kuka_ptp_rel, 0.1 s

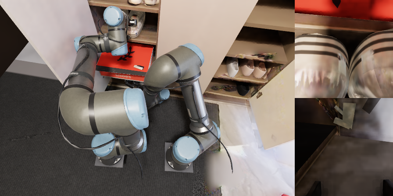R joints -52 -129 -128 -71 -114 14, 495 163 304, 35 82 45, -92 39 0, 87. L joints -78 -87 -107 -28 81 -173, 645 156 552, 74 1 -67, -1 100 0, 72. Camera -185 -16 1156, 50 2 -87, 7 -100 1

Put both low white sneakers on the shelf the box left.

R: GRIP(87.6)
L: PTP_REL {A1 0.68, A2 2.73, A3 -0.94, A4 -1.92, A5 -0.58, A6 0.52}
L: GRIP(71.8)
